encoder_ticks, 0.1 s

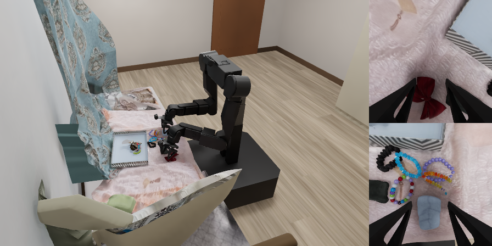R joints 4 -1 9 -104 4 -14 78, 460 -168 46, 38 -3 -93, -10 -99 -1, 73. L joints 12 -1 -35 88 1 59 -72, 522 107 44, 44 16 -89, 40 -91 4, 60. Torso joints 185. Base. Camera 840 1427 1220, -26 -78 -56, -95 32 0
2094,2039,2150,868,2090,1884,2933,73,2181,2035,1648,3045,2056,2717,1231,60,185,0,0,2048

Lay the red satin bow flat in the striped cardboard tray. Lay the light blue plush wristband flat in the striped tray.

2107,2039,2155,862,2090,1880,2933,73,2175,2035,1650,3045,2048,2728,1229,60,185,0,0,2048
